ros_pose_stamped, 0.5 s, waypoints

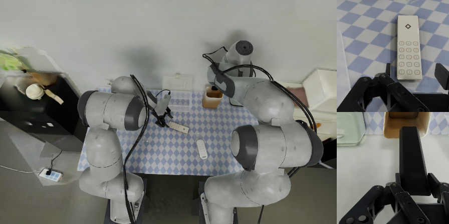R 632 -248 312, 41 0 -91, 0 100 0, 46. L 430 34 45, -19 -61 -77, -95 30 0, 69. Camera -93 23 1136, 48 2 -88, 5 -100 1
right_pose: {position: {x: 0.6324, y: -0.2475, z: 0.3123}, orientation: {x: -0.002, y: 0.978, z: 0.000, w: 0.209}}
right_gripper: {position: 0.0459}
left_pose: {position: {x: 0.4298, y: 0.0338, z: 0.0450}, orientation: {x: 0.555, y: -0.758, z: 0.202, w: 0.276}}
left_gripper: {position: 0.0688}

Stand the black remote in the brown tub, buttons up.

right_pose: {position: {x: 0.6358, y: -0.2485, z: 0.2109}, orientation: {x: 0.003, y: 0.977, z: -0.001, w: 0.213}}
right_gripper: {position: 0.0059}
left_pose: {position: {x: 0.4302, y: 0.0337, z: 0.0456}, orientation: {x: 0.555, y: -0.758, z: 0.202, w: 0.275}}
left_gripper: {position: 0.0695}
